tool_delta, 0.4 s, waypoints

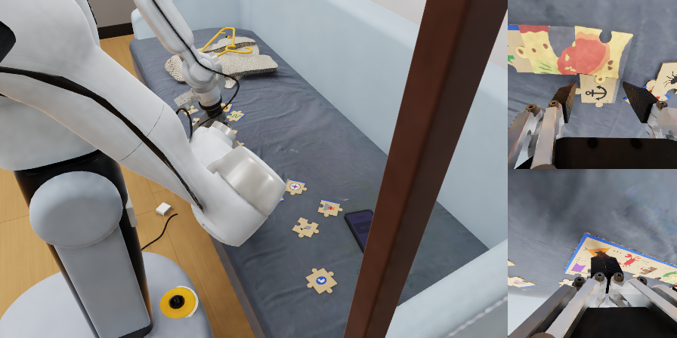R -15 812 828, 30 88 37, -78 0 63, 0. L -89 811 1080, 23 97 11, -45 1 89, 62. Camera 823, -1 64 77, 100 1 0

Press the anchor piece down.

R500500500 L493500496499500500460
